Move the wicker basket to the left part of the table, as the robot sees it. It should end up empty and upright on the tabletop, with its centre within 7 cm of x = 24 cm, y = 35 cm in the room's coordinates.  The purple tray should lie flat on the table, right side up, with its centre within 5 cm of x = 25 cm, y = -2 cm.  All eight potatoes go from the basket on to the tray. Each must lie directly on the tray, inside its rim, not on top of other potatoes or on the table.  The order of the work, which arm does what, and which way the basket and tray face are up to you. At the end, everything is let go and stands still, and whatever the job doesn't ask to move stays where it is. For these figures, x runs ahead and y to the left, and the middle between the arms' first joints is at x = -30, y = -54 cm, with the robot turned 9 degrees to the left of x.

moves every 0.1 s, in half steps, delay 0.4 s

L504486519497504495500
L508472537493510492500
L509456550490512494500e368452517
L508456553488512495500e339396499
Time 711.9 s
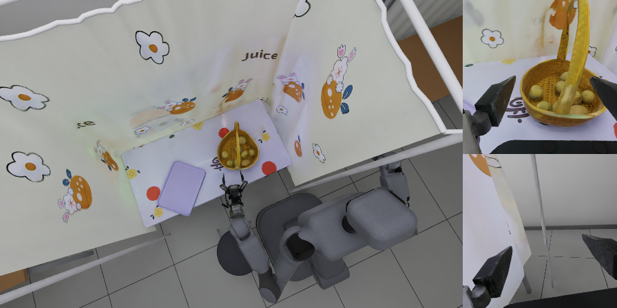C576 R646810371439526575577500563089e718821232 L494813304486527595599497515088e545822159

L515464549480514502484
L515470545474512504484
L515464549474506506475e359322544
L512464556474502511483
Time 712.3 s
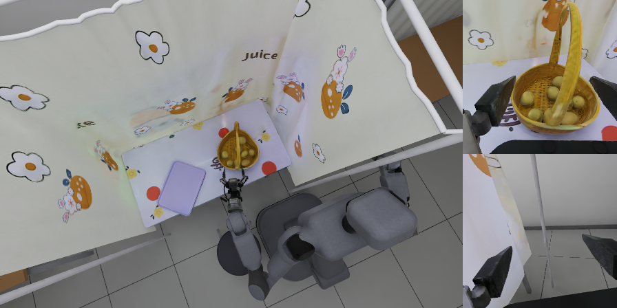C576 R646810371439526575577500563089e718821232 L496806312494532594599491509088e528815163

L515460568476500510487
L511456575479496508494
L503464561483492507500
L500476547485490506500
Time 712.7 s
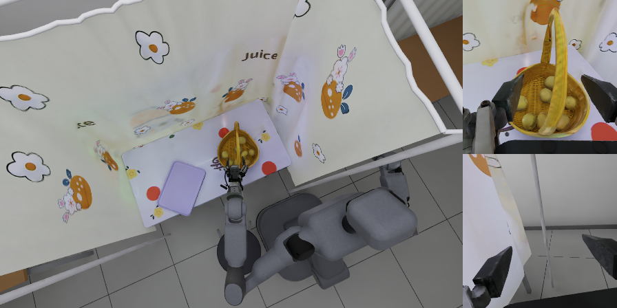C576 R646810371439526575577500563089e718821232 L500799322500548588600494504067e498783169

L496486525493494504500
L494492510
L496500500
hold
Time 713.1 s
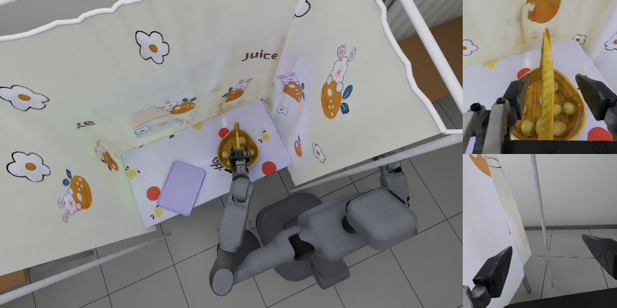C576 R646810371439526575577500563089e718821232 L503791335495560580600498507058e484751186

hold
L495516519
L492532537
L492538537497500499479
L492534533497498499479e502456543
L496520521498500501460e504464530
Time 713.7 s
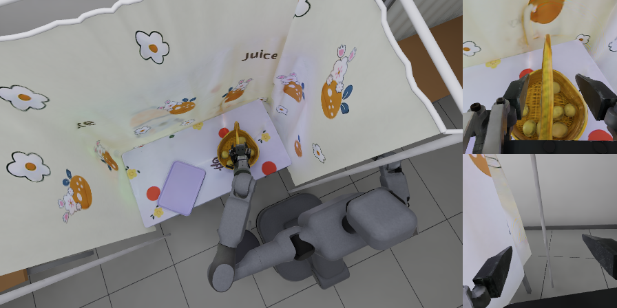C576 R646810371439526575577500563089e718821232 L503790338493561579600500509058e484743192

L498514508498500501460
L498502504500500500469
L501500502500500500487
L501500502500500500487
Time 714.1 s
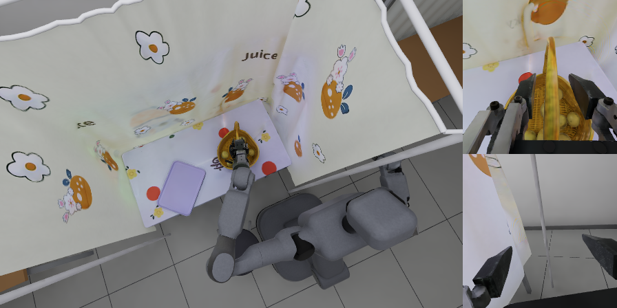C576 R646810371439526575577500563089e718821232 L502796345493561579600500510037e483736199

L503500501500500500487
L502482499
L503464498500498500490
L512458497502486499490
L521454497505476501490
L537466492505472504490e515446533
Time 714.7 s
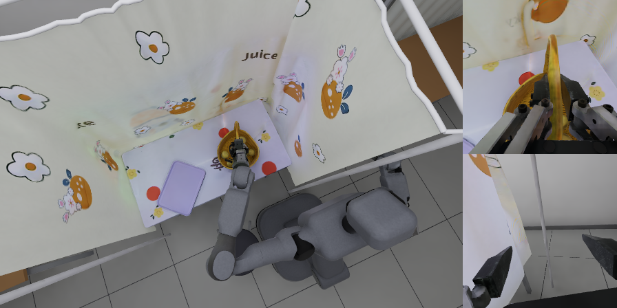C576 R646810371439526575577500563089e718821232 L501797345492562578600500510015e484734201

L541478487504468502490e520436549
L541484487504470502490
L538484489504472502490
L537486488504470502490
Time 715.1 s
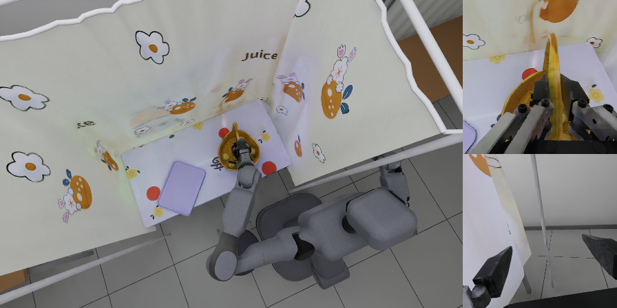C576 R646810371439526575577500563089e718821232 L503793343482563575597499524015e485729203

L537488488502470503490
L534500491502476503490
L527512495504480502490
L516520500503490501490e505502548
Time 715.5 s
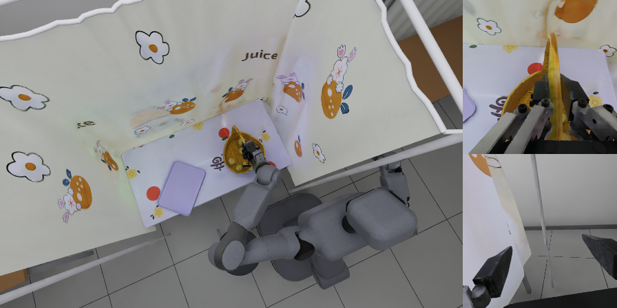C576 R646810371439526575577500563089e718821232 L509792339464563569588499547015e489718215

L509520504e495516526
L503508505503500501540
L504504502502500499540
L505502501500500500540
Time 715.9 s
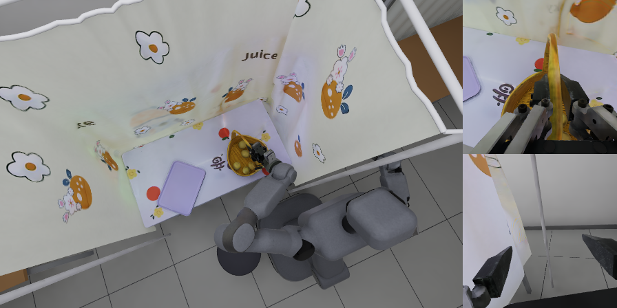C576 R646810371439526575577500563089e718821232 L514795336452562561579500562015e495710229

L503502501500500500522
L503500501500500500509
hold
hold
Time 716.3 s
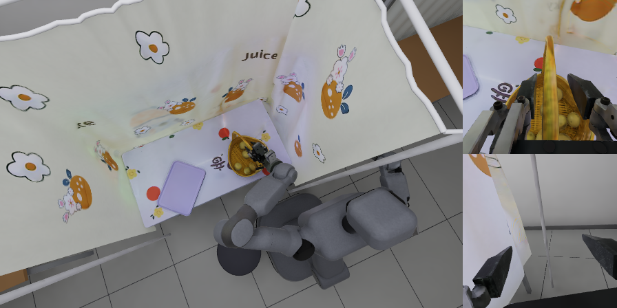C576 R646810371439526575577500563089e718821232 L515797337451562561578500562045e494712232

hold
hold
L513484483
L525468467
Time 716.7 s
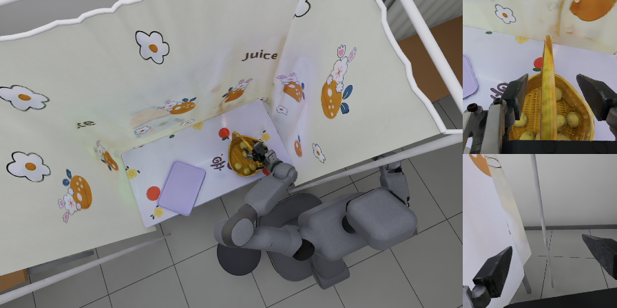C576 R646810371439526575577500563089e718821232 L515797337451562562578500562060e494711232

L506466483501500495500
L478476502503498489500
L429478517505494481500
L397480522507494477500
L368490513513492474500e450606392
L360502503517494474500e460622389
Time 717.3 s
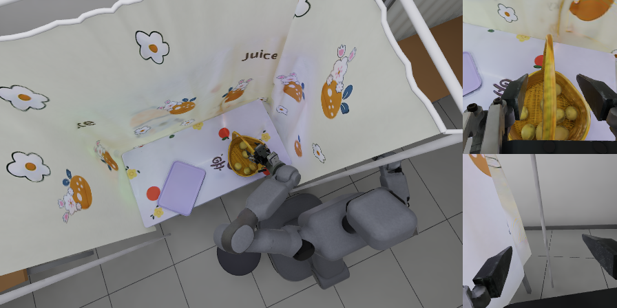C576 R646810371439526575577500563089e718821232 L517793333452563561578498563060e493712226

L362522486518494471500
L365534473517494474500
L372544457517494474493
L379550448515494475493
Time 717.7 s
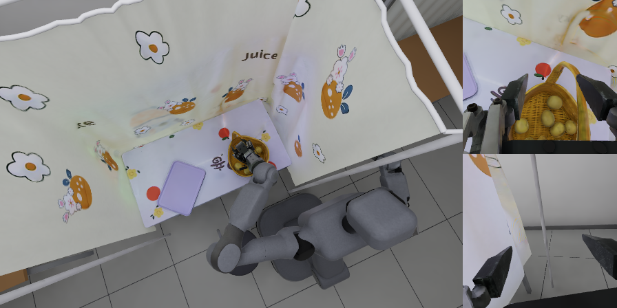C576 R646810371439526575577500563089e718821232 L496790337461566564575481564060e486728208

L386558440515494477488
L389560433515494477491
L398566425513494478488
L399570423511492480492
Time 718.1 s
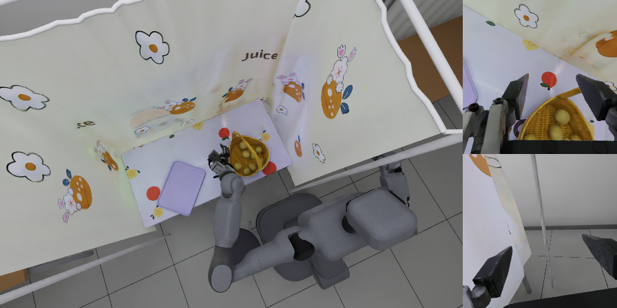C576 R646810371439526575577500563089e718821232 L471797331472564572568460562057e484753187

L406572419508492482489
L407572413506490483492
L412574410504490484488e524510470
L413574407503490485492e516490476
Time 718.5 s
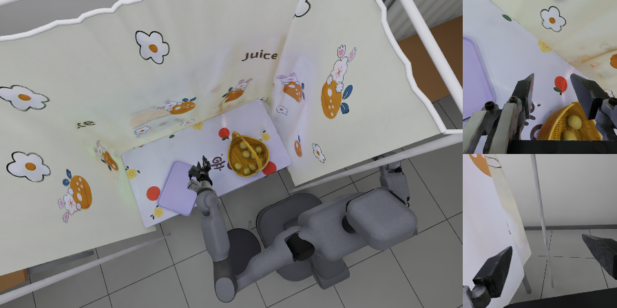C576 R646810371439526575577500563089e718821232 L450809318479560577559445559044e491772173

L414578402499490487488
L416578401499490487492
L422580400497490488493
L422582395494488490500e487458505
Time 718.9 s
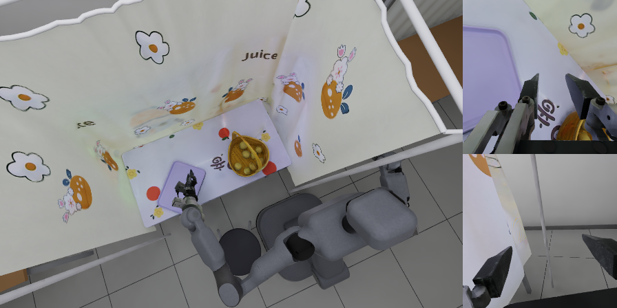C576 R646810371439526575577500563089e718821232 L433822301483558579549435558032e497779167

L425582396489488490500
L423580392488488491500
L429576396488488491500
L430576393486488492500
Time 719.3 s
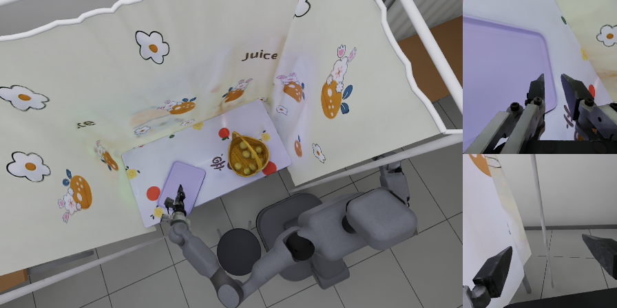C576 R646810371439526575577500563089e718821232 L418837283483559579540431561022e497776166

L443562411485490495500e463452555
L451552420485490497500e465454558
L475544450489494497500
L487538470492498498500
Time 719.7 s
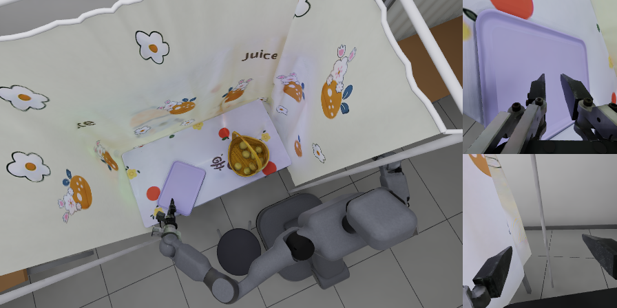C576 R646810371439526575577500563089e718821232 L404851264482565574531433567021e492768171

L496520489
L499508491
L500502496
hold
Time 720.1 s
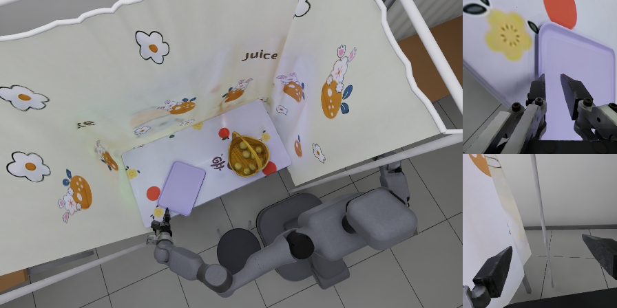C576 R646810371439526575577500563089e718821232 L396860253479570568525437573021e486761180

hold
hold
hold
L502504503498498501500
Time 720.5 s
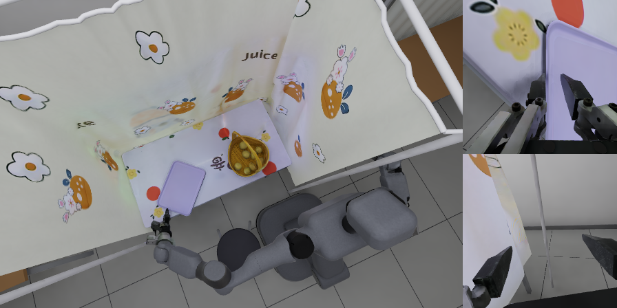C576 R646810371439526575577500563089e718821232 L396861252480572567525438574021e485760183

L502508508
L507508512
L507508512
L507510512
L507508512
L509510511
L508510514
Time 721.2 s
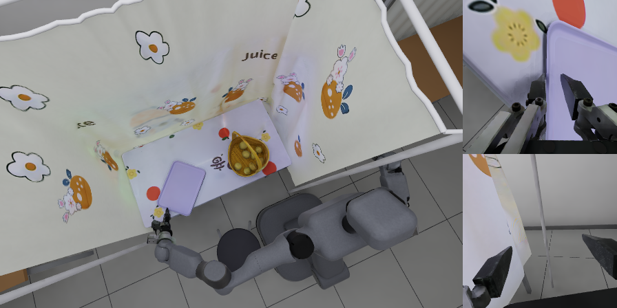C576 R646810371439526575577500563089e718821232 L395863253478572566525439575021e485760183

L508508514
L508508514
L508508514
L509508511
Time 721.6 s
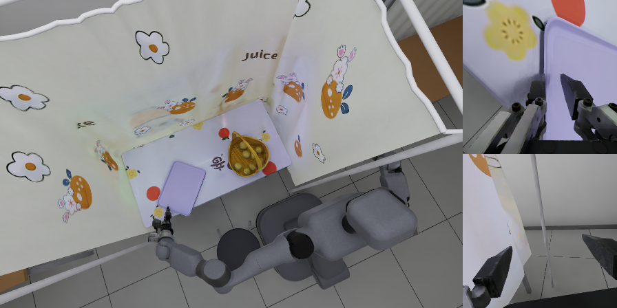C576 R646810371439526575577500563089e718821232 L396863254478572566525438575021e485760184

L509506511
L507508512
L507506512
L509508511
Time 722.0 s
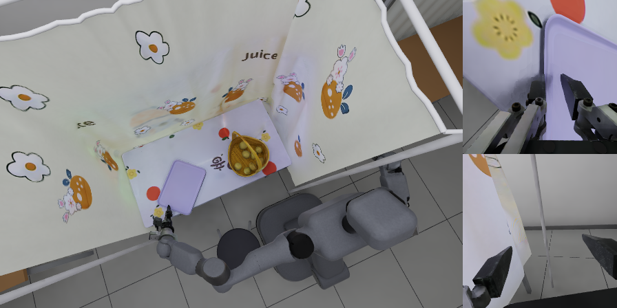C576 R646810371439526575577500563089e718821232 L397865257478572566525439575021e484760185

L500500500
L500500500500500500500
hold
hold
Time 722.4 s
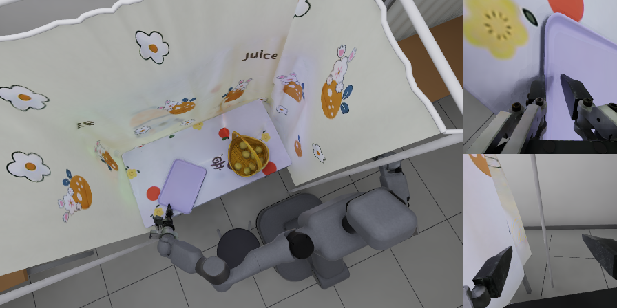C576 R646810371439526575577500563089e718821232 L397865259478572566525438575021e484760186

L503502501500500500480
L503502501500500500480
L503500501500500500488
hold
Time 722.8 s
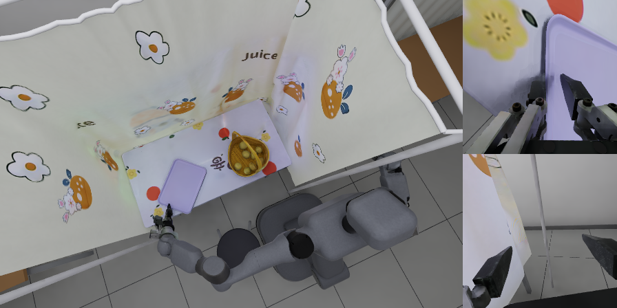C576 R646810371439526575577500563089e718821232 L397865259478572566525438575020e484760186

hold
hold
hold
hold
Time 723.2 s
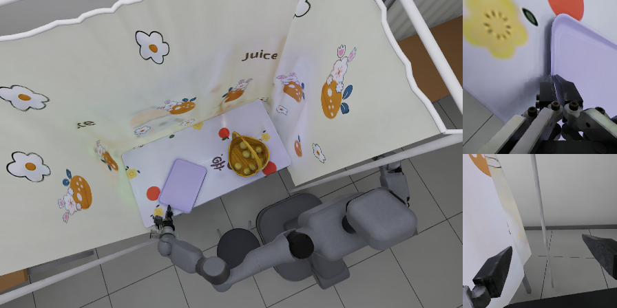C576 R646810371439526575577500563089e718821232 L397865259478572566525438575006e484760186

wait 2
L508494514
L517486525
L532484551
L544486567
L556490583
L561494587
L564496590
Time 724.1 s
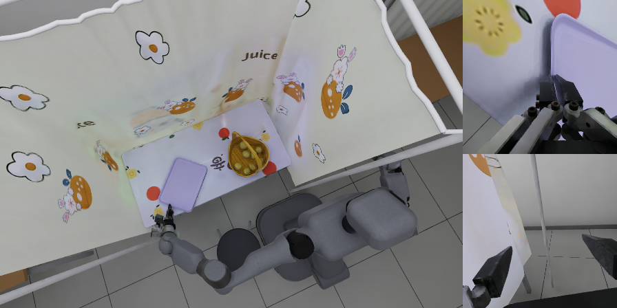C576 R646810371439526575577500563089e718821232 L399864261477572565525440576006e485760183

L564498590502504499496
L564498590
L564498590
L563500583
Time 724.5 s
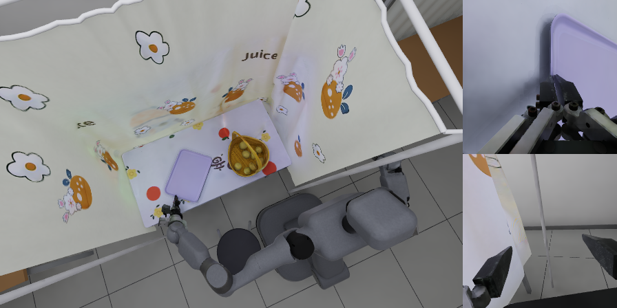C576 R646810371439526575577500563089e718821232 L408863276477572565525439576005e487761180

L562502582
L556506567501504497496
L549510555
L533514536
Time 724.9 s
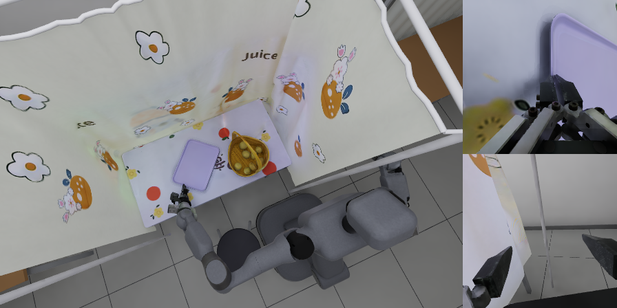C576 R646810371439526575577500563089e718821232 L420863293477571566525439575005e485760184

L527516530
L515512514
L508508502
L502506496
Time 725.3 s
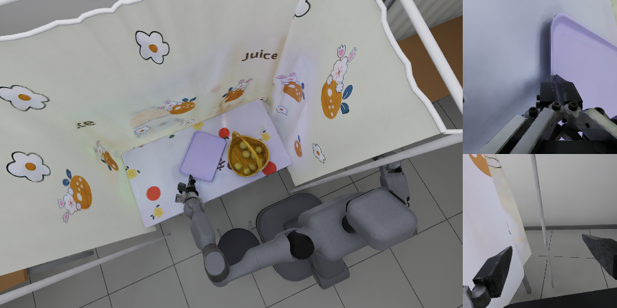C576 R646810371439526575577500563089e718821232 L429863306479571567526438574005e482757191

L502506496
L502506496
L501506497
L501504497
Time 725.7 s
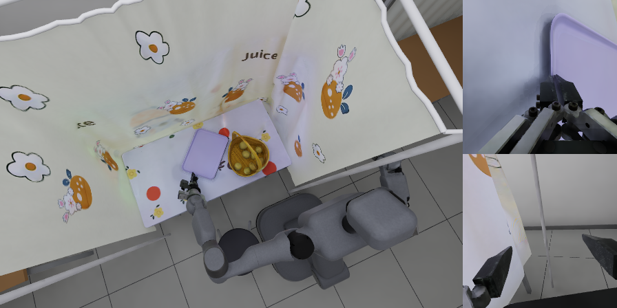C576 R646810371439526575577500563089e718821232 L431864309479571567526438574005e481757194

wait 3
L499500498498500501520
L498498497498500501520
L498484492503502501517
L497476483503506501506
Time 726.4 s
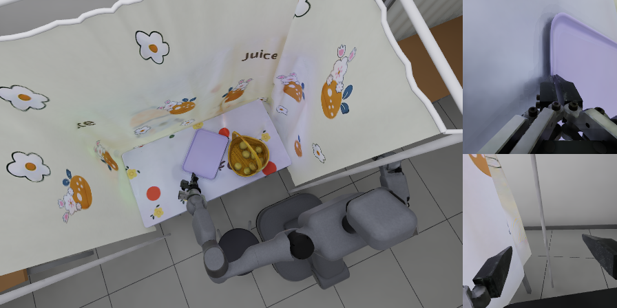C576 R646810371439526575577500563089e718821232 L432864309479571567526438574005e481757194

L522470501508520505500
L546462526513534511500
L574456540517550513511
L585452542517560518511
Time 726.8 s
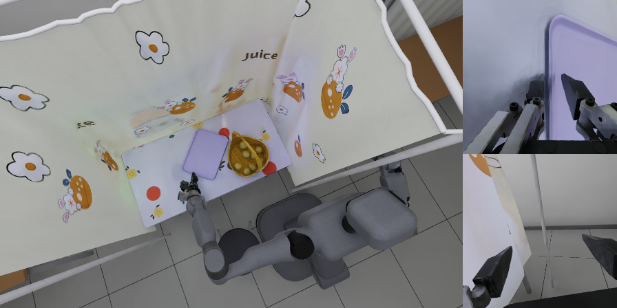C576 R646810371439526575577500563089e718821232 L432864307480572566527439574024e482757192

L586452540516564519517
L584454536516564519512
L579456532514562520516
L580458529510562522511
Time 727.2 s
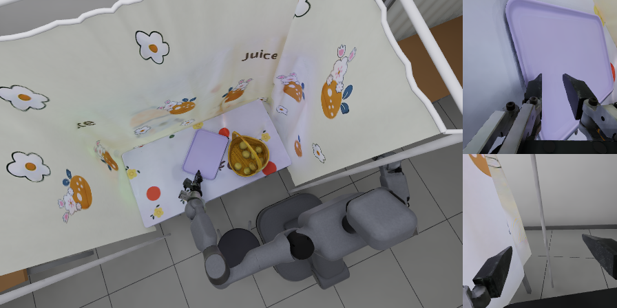C576 R646810371439526575577500563089e718821232 L443857311495565576552437557029e483758188

L579460528510564522516
L578460526510564522511
L576468518509564523512
L577472517509564523507
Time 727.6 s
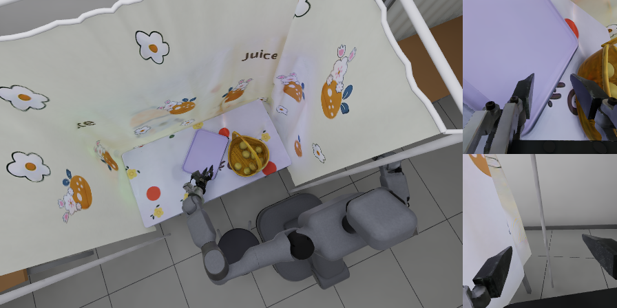C576 R646810371439526575577500563089e718821232 L462849317525558577580442518048e481756194

L578478514508564521505
L576484511506564522500
L576494506504566523500
L578500503505568520500
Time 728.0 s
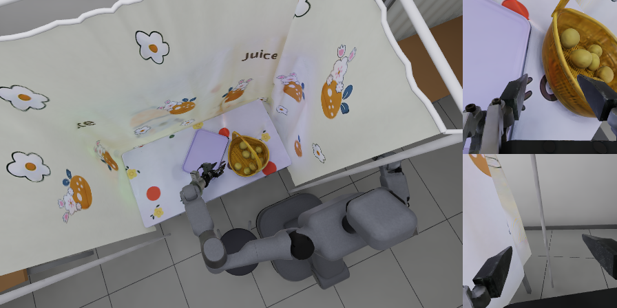C576 R646810371439526575577500563089e718821232 L480843321550560563586456474063e479751206

L579514500503568517500
L578528498500566516500
L572540497498562513500
L565546496499558510500
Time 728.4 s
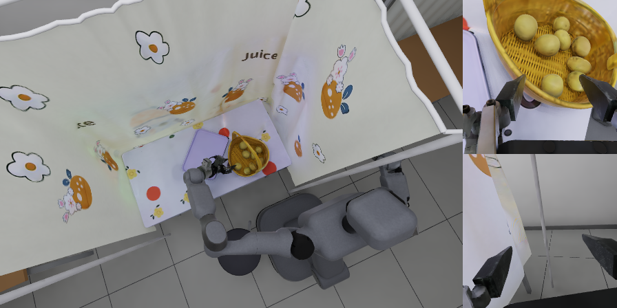C576 R646810371439526575577500563089e718821232 L497841322564567537569470434066e479746222

L545542497499544505500
L532532500499532503500
L511516503501516502500
L504504502
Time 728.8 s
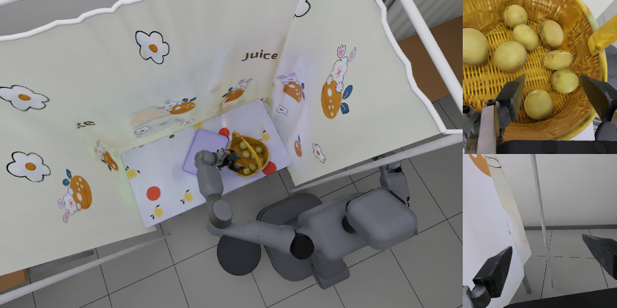C576 R646810371439526575577500563089e718821232 L513847320567574505534476409066e483744242

L497498502
hold
hold
hold
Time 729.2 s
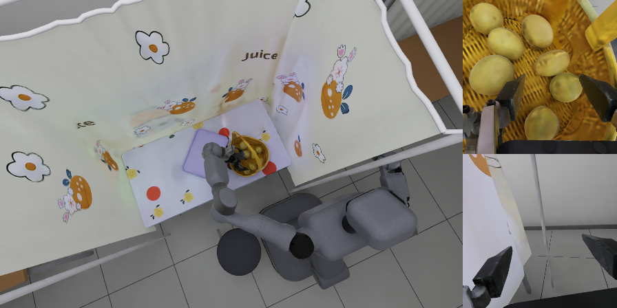C576 R646810371439526575577500563089e718821232 L518853320565575492516476404066e486746253

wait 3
L515510498494504501500
L529522494490510503500
L540534493492510502500
L538542489494506501500
L533540490
L531534489
L517516493500500500460e507494512
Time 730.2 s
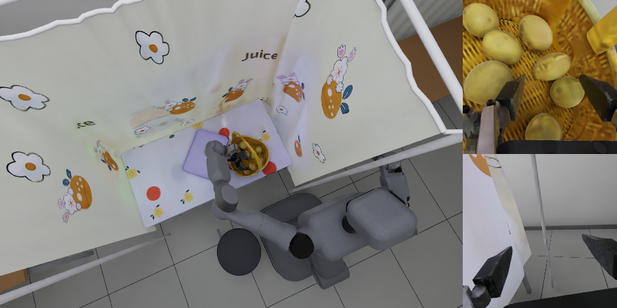C576 R646810371439526575577500563089e718821232 L522855320564576487513473404066e488747256

L507504496500500500460e508488509
L500498500500500500460
L503498501500500500460
L503500501500500500460
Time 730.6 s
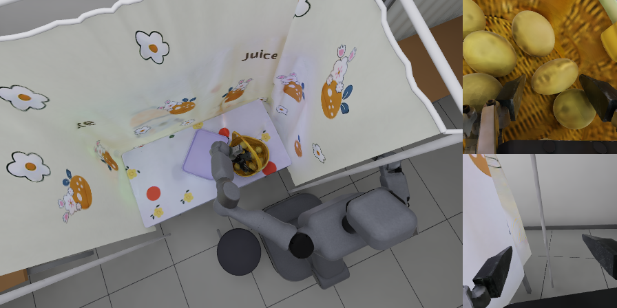C576 R646810371439526575577500563089e718821232 L527862318564576485511472405062e489749260

L503500501500500500460
L495480503500494500490
L486460508501486497490
L461444525504472495490
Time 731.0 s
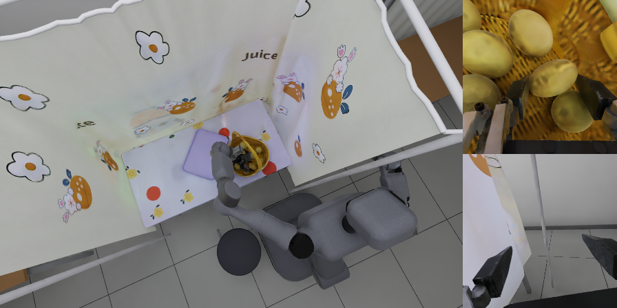C576 R646810371439526575577500563089e718821232 L527862318563576485511471405055e489748260

L442442536506460494490
L418436553509454495490
L401432568510452494490
L391436578513448495490
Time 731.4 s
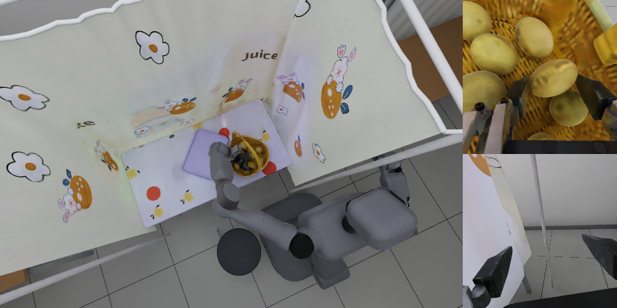C576 R646810371439526575577500563089e718821232 L525857319565575490518472406055e488746257

L386446579513448495490
L383472581511446496490
L378494584512442497490
L379524574508440498490
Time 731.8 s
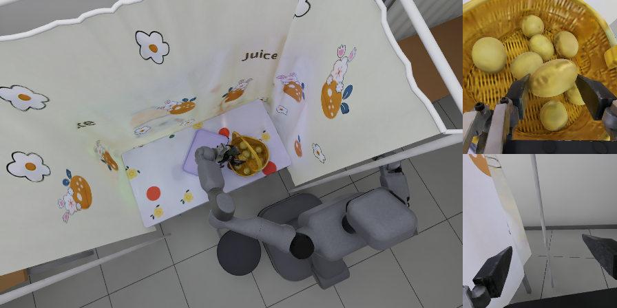C576 R646810371439526575577500563089e718821232 L509845331568571516546475415055e484744247

L381538570504438495490
L386552563501440495490
L385560561500442496490
L393562559497446495490
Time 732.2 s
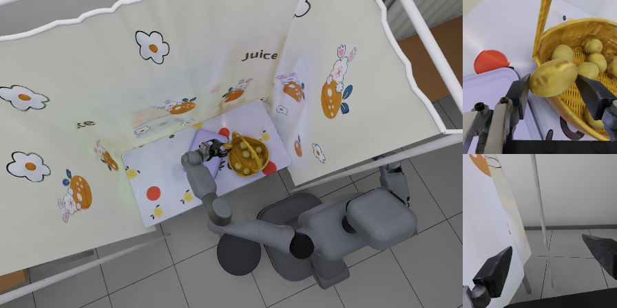C576 R646810371439526575577500563089e718821232 L486840348557566548576480438055e482748243

L400558554497448495490
L413548545498456497490
L429540533498466497490
L455532522499478498490
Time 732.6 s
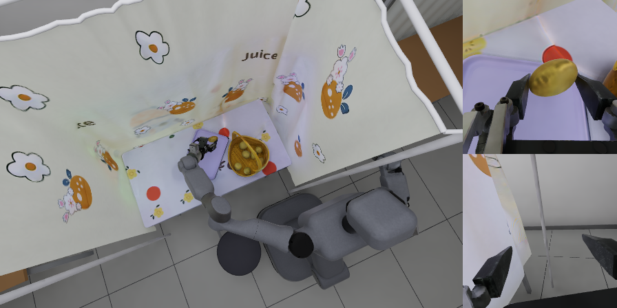C576 R646810371439526575577500563089e718821232 L462850362534564569594477475055e482757245

L473532509498488501490
L489522502499494498514
L496510500499498498514
L497500499500500500512
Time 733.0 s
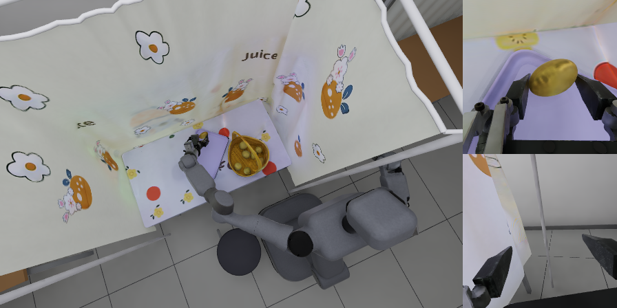C576 R646810371439526575577500563089e718821232 L447859370516564575597474502055e485767252

L500500500500500500505
hold
hold
hold
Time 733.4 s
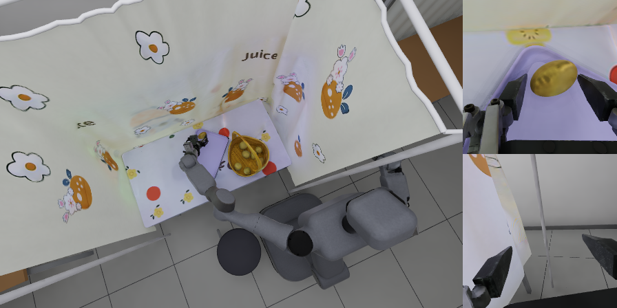C576 R646810371439526575577500563089e718821232 L445863371513565575596474506063e486770254

L499484482501502502500
L495468464499504503500
L507460456502518511500
L529462462505530516500
L557456455506544522500
L570446445505554527500
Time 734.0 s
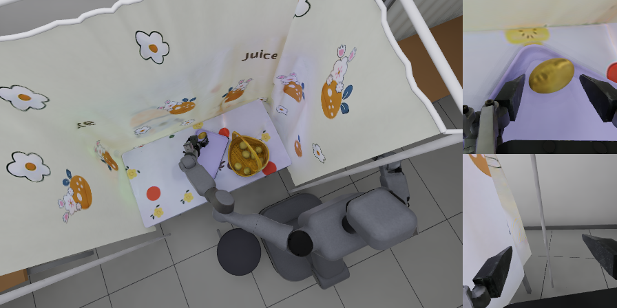C576 R646810371439526575577500563089e718821232 L444861369513565575597474505067e485768252

L582442447506558526500
L588446453506560526500
L591458458504562526500
L591464465504562523500
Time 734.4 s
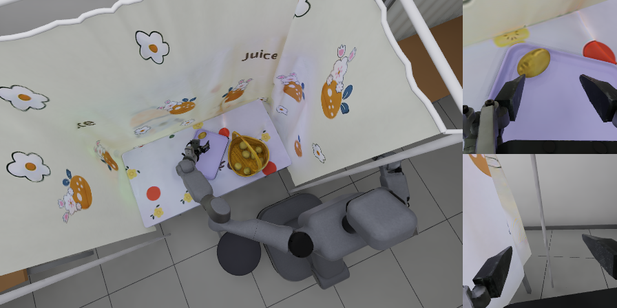C576 R646810371439526575577500563089e718821232 L450853359522565572597489480067e481758242

L591478469504562523500
L592490471503562524500
L597502475502564522500
L598510477501564521500
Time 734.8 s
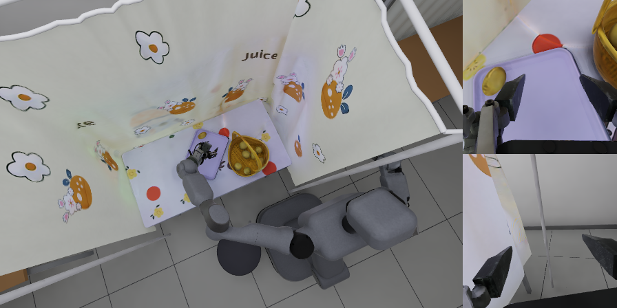C576 R646810371439526575577500563089e718821232 L468843349539569561579509440067e481748236

L597524475501564521500
L599530474502564520500
L591532477501556518500e508504530
L578530479502550515500e504512523
